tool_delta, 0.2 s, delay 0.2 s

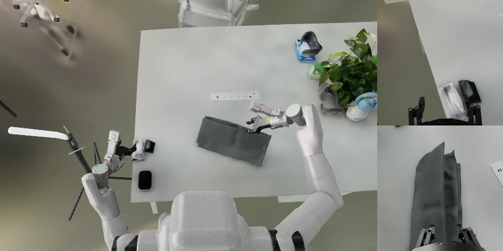R 290 1039 520, -59 79 20, 31 -1 95, 36. L -303 1103 452, 19 59 79, 97 1 -24, 70. Camera 1225, 0 89 45, 100 0 0

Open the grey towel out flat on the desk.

R475496534501500500499
